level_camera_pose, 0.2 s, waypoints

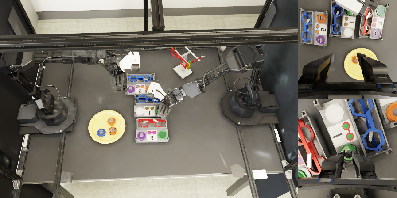R 52 1141 633, -38 91 16, 36 -1 93, 15. L -100 941 641, 33 94 3, 11 -1 -99, 51. Camera 1175, 0 86 52, 100 0 0
R513785408462591516536499593015 L475735410533594503511499401051

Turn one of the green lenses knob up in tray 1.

R514786408462591516536499593000 L475735410533594503511500401051
